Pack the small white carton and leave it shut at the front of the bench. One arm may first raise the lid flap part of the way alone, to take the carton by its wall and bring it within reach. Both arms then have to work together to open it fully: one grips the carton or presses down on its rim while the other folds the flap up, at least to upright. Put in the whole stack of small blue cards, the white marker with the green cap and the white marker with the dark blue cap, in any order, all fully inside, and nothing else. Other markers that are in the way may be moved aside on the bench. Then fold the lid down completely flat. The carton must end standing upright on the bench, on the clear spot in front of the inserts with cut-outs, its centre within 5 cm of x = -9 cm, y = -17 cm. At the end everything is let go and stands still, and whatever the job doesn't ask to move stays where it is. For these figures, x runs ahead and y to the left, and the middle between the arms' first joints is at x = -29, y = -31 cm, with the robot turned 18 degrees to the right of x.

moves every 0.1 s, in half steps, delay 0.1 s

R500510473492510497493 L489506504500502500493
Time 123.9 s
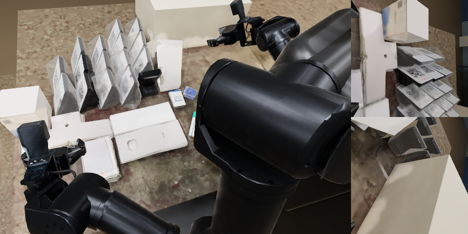C557 R556658456432558544556503583107e629622356 L432658318477558578596500528107e525619250

R503520447485518494493 L477510508500502500493
R497522428481520496488e497502455 L470508513502502501488
R499524429482520494492e500500457 L469508514502502501492e455490486
R501524428483518492489 L469508514502504501489e453486482
R495524426481520496492 L473512510497506500492
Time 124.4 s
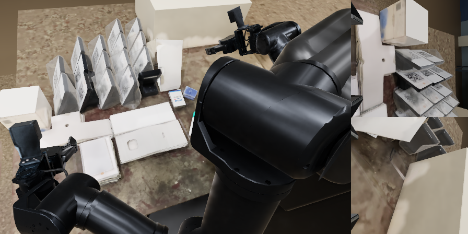C557 R557664441445569546571510570092e627622348 L426660320479558579597500526092e518618250

R497524428481522496489 L470514513500502500488
R499522429482520494492e514496475 L468508516502502501492
R505524431483520492489 L469508514502502501489
R506524432483520492492 L469506514502504501492
R503526430480520493489 L469508514502504501489e461492508
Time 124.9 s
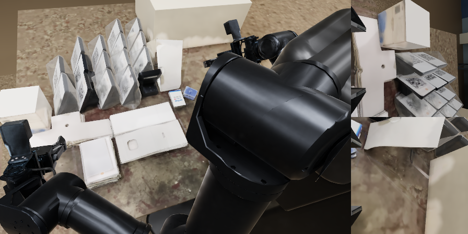C557 R557670424458579544584515552076e627622340 L420664322481558579597500524075e510617251

R505526431480520493492 L469508514502502501492e463492509
R506528432480520493489 L469510514500502500489
R505530431480520493492 L468508516500502500492
R505530431482520491489 L466506515502504501488
R504528428480520493492 L469508514502504501492
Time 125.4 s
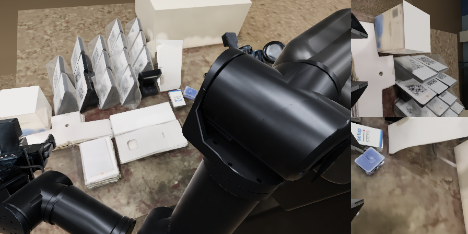C557 R558676407472589537594516531060e630620335 L412668325483558580598499521059e501615255

R501528426480520493489e519490482 L469508514500502500488
R504530425480518493492e519490482 L469506514502502501492
R501530426480518493486 L469506514502504501489
R500528427479522492489 L469508514500504500492
R490528427476524492493e501498496 L466506515502502501488
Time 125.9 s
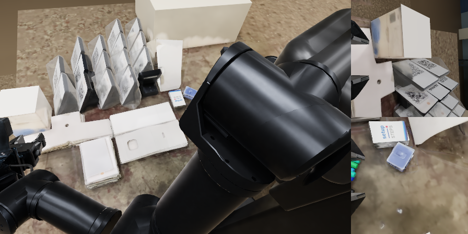C557 R559682390485595526599513509042e633618330 L406671327485558580598499519043e493613260

R485530434477524490500e499502504 L469506514502502501492
R489520462486514495500 L480502510500502500495
R483514470488512496500 L490496507
R483516470485518494500e486506512 L495496504
R478514466485516496500e488508516 L498496503
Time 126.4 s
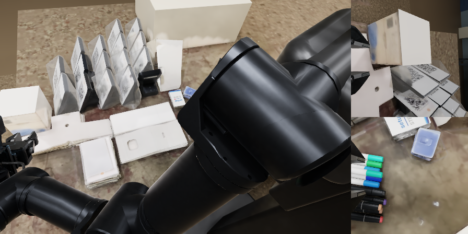C557 R556688378495599511599507489040e631619330 L402672329486558581598499518035e488611264

R488508483494508498500 L498496503
R490508487494506498500 L498496503
R491510486492508497500e497506520 L499496502
R488508486492510497500e501506528
R492506491495506496500
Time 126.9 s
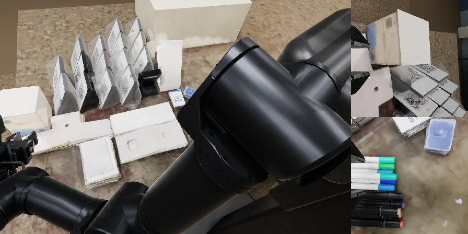C557 R553690374498600505598503479040e629620333 L402672329486557581598500518035e488611264

R492504491496504499500
R493504490494504498500e503504522
R491506488494506498500e506506532
R492506494497504498500
R496502495
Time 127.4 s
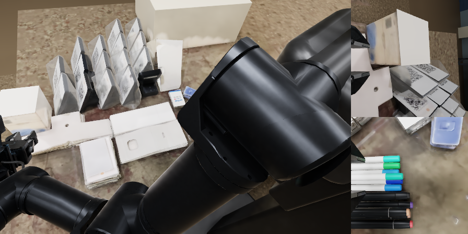C557 R552692371500600500597500475040e630621338 L402672329486557581598500518035e488611264

Re506502519
Re508502519
hold
hold
hold
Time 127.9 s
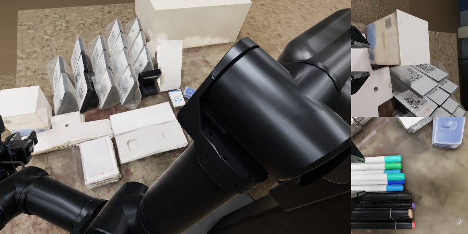C557 R552692371500600500597500474040e630621341 L402672329486557581598500518035e487611265

hold
R500520503500498500491 L499510522
R500540503500496500491 L500518543
R503546502500496500489 L501518561502498501500
R503542502500498500493e507504543 L499516562
R502536501e510502550 L500518563
R502530507 L499516562
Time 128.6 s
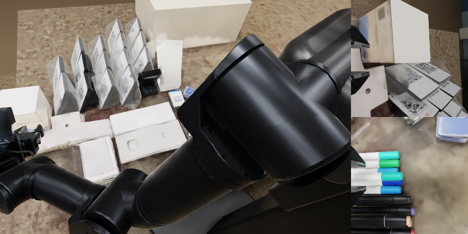C557 R552702371500600499597500476027e630622345 L402678340485558580598500519035e485611272

R500514503501498498473 L496510555
R500504500500500500473 L492504544
R499500502500500500485e508498529 L491492531
R500500500500500500488e511498536 L495486524
R502500504503496500488 L496478515
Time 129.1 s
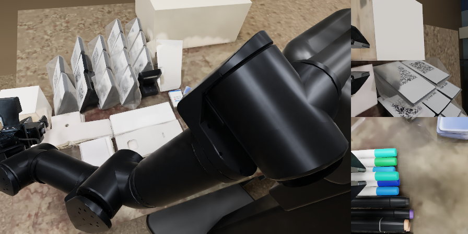C557 R552704371500600499597500476012e631622350 L401679348485558580598499519035e483610279

R499500502502498501488 L497472510
L502466504
Re505498526 L506468499
Re506498532 L504456505
R502500504 L502450511
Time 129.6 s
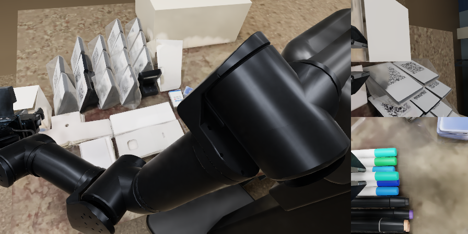C557 R552704371500600500597500477012e632622354 L400669350485558580598500519035e484611277

L501468508
R503492500 L500474510
R503484500 L502476511
R501482498e508496523 L500470517
R502490497e505496526 L500480513
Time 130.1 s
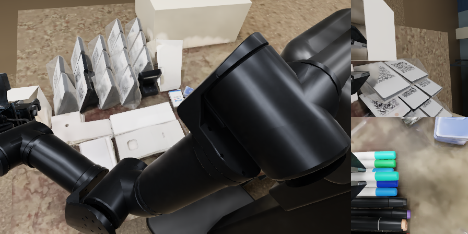C557 R552701371499600500597501476012e633621356 L400661353485558580598500519035e485611276

R502478501 L496472525
R502460501 L492458537
R500472500 L494464531
R502492497 L498484516
R505502496 L501498506
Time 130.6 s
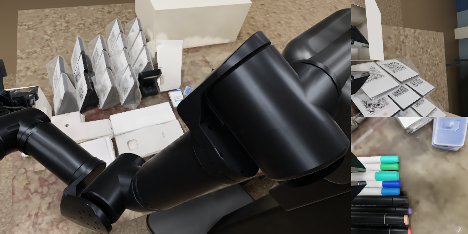C557 R551695372499600500597501477012e634621358 L399655357484558580598500519035e484611278

R505502496 L501498506
R504502498 L499498504
R504502498 L499498504
hold
hold
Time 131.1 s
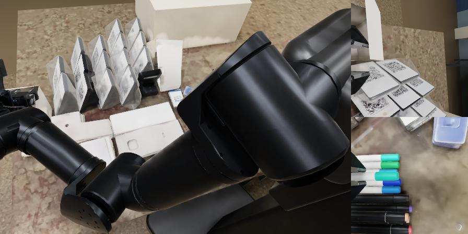C557 R552696372500600500597500477012e636620358 L399655358485558580598500519035e484610278

hold
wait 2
R529500492 L501522506500500500493
R558500486 L501546508500500500493
R574502481 L502558511
R574502481 L498556513
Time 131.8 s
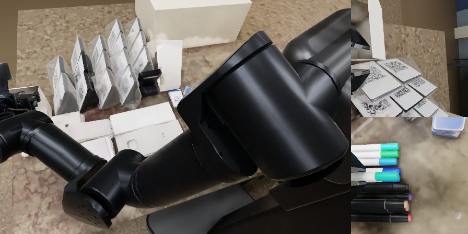C557 R560695370499600500597501477012e643618358 L399662359485557581598500519029e483610281

R573502480 L496552515500500500489
R574502478 L498550513500500500489
R574502478 L497540508498500499493
R576502479 L498532503
R560522483 L497516500500498500481
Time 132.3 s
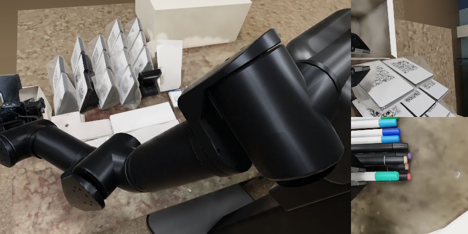C557 R578696366499600500597501477012e656611357 L399674362485558580598500518018e480607287

R545544487 L497506498500498500481
R525550494 L498500499500500500491
R511546496
R498526496500500500515 L498484499
R497506498500500500515 L498468499
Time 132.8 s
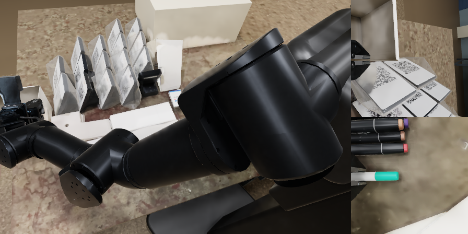C557 R584706364500600500597500477013e659609356 L398673363485558580598500518003e479606287

R496498499500500500512 L502452491
R496498499 L506446485
R487460508 L505438484
R479422514 L505438484
R463446535500500503506 L504438485
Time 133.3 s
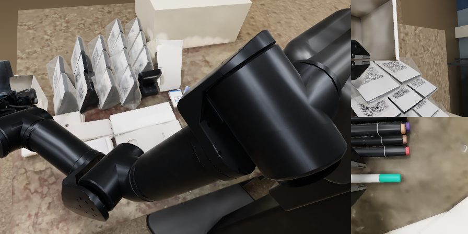C557 R582698365501600500597499477025e657610357 L399657362485557581598500518003e482609282

R453486545500500503506 L504438485
R447502557502500501510 L503466490
R442502557502500501508 L502494491
R441502558502502501511e447528517 L504510491
R442502557502502501507 L503508492
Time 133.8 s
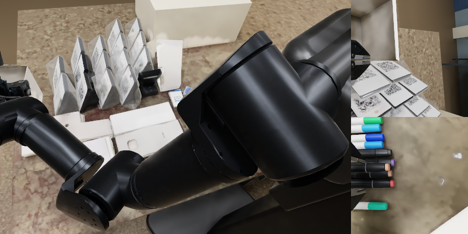C557 R570697377501600500597499477039e650614362 L399649360485557581598501518003e483610279

R463500535 L502506494
R467500530502500501507 L502506494
R467502530500500500507 L501504496
R465500533500500500505 L500504497
R477500520 L501502498
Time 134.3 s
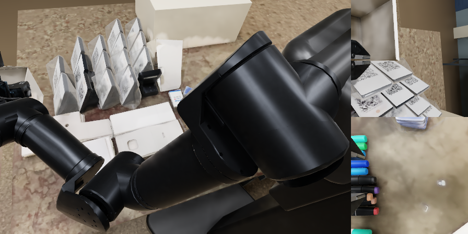C557 R562698385501600500597499477049e642617366 L399649360485558580598500518003e483610278

R482500517500500503506
R482502514499500502506e486500522
R482500517e483500522
R484500518
R488500513
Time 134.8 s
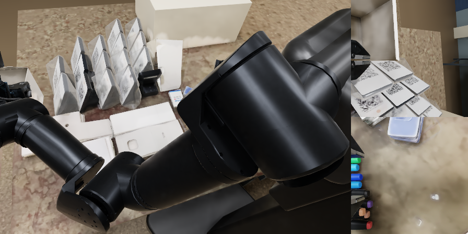C557 R558698389500600500597500477054e638618370 L399649360485558580598500518003e483610278

R490500507
R490500507
R490502507
R490500507e491498518
R493500502e495496516
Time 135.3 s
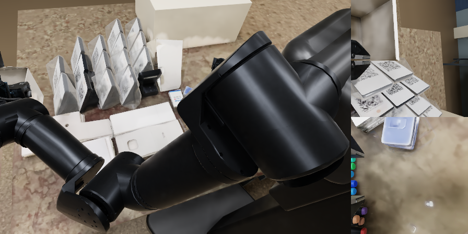C557 R555698391500600499597500476054e636618371 L399649360485558580598500518003e483610278

R498500506
hold
hold
hold
hold
R501514498500500500474 L517500478
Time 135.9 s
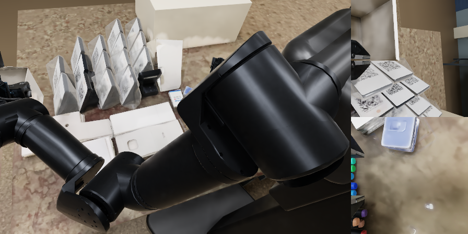C557 R555698391500600500597500477054e635618373 L399649360485558580598500518003e485611276

R501530496500500500474 L534500455
R499538494500500500482 L543506443500502500498
R498538496500500500495 L543506443
R495524486 L542506441498502499498
R492510474 L543504443498504499498
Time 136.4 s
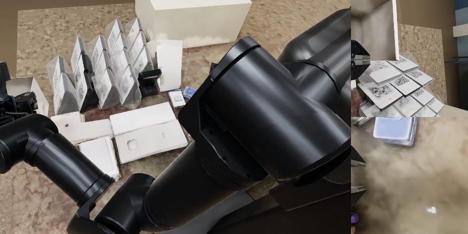C557 R555706391500600500597500476028e633619371 L409649347486557581599500517003e492614267

R486502449 L543504447
R483502430 L541506453
R485500434 L533506467
R487500435 L536504475500502500498
R485500431 L547500478
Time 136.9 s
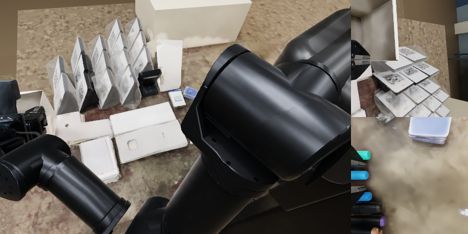C557 R552706379500600501597500476028e631621365 L418649337488557581599500515003e502616257

R484500435 L542502481
R484498435 L544504491498502499498
R483498432 L551502499
R487500435e489504482 L544502501
R488500436e488504483 L544502505500502500498
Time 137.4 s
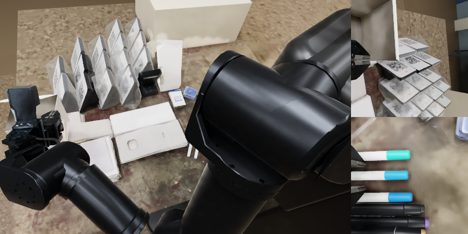C557 R548706362500600500597500476028e629622357 L430649335489558581599500514003e511618252

R484498435 L552502511
R485498441 L544504511e521496478
R487500440 L550504513500504500498e522494474
R488500443 L560502513
R493488457 L570504517
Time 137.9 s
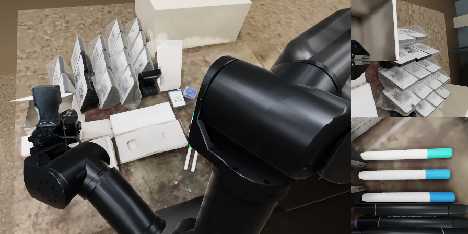C557 R545706349500600501597501476028e627623354 L442649338490557581599500512003e518617248

R499476482e502500511 L571502519
R494460518506488505500e514498541 L567502518500504500498e528490473
R489448544514474511500 L565502517e519486469
R490462540513482510500 L544504508
R490464533513482510500 L549504512
